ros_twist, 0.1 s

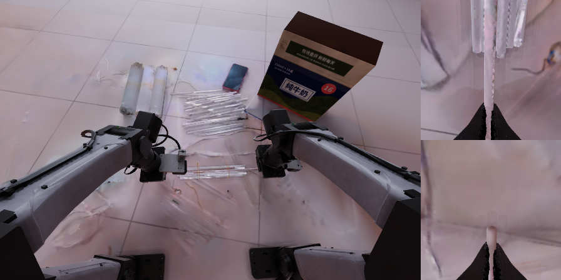R 266 -197 29, -1 1 -100, -100 -2 1, 6. L 268 141 33, -1 -11 -99, -100 -1 1, 6. Camera 121 3 590, 42 -4 -91, -5 -100 3

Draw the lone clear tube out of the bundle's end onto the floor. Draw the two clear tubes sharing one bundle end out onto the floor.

right_twist: {linear: {x: 0.000, y: 0.000, z: 0.000}, angular: {x: 0.00, y: 0.00, z: 0.00}}
right_gripper: {position: 0.000}
left_twist: {linear: {x: -0.019, y: 0.006, z: -0.004}, angular: {x: 0.02, y: 0.07, z: -0.06}}
left_gripper: {position: 0.000}
